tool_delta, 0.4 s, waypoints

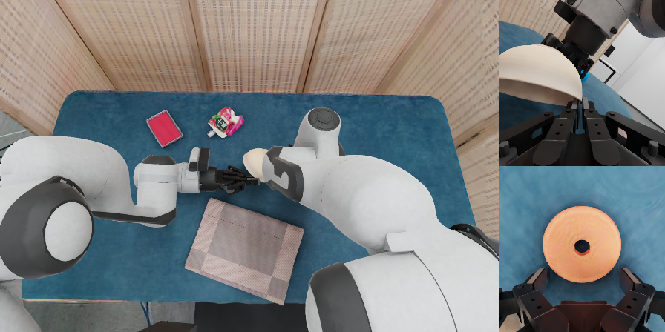R 162 858 320, 1 100 0, 76 0 -65, 85. L 10 797 269, 100 9 -1, 5 -61 -79, 4. Camera 873, 0 93 37, 100 0 0

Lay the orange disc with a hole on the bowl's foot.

R512499506500500500460 L490485490512486490534
